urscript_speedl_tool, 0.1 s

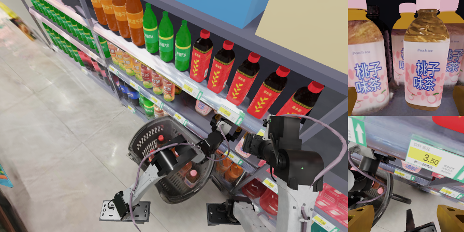R 300 572 262, 19 82 54, 95 0 -33, 62. L 288 780 490, 61 -9 79, 79 0 -61, 93. Camera 1405, 1 83 55, 100 -1 0

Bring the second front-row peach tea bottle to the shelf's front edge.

speedl(in_tool([0.000, 0.000, 0.000, 0.00, 0.00, 0.00]), a=5) # right
rq_move(86) # right
speedl(in_tool([-0.007, -0.082, 0.022, 0.73, 0.07, 0.13]), a=5) # left
rq_move(0) # left
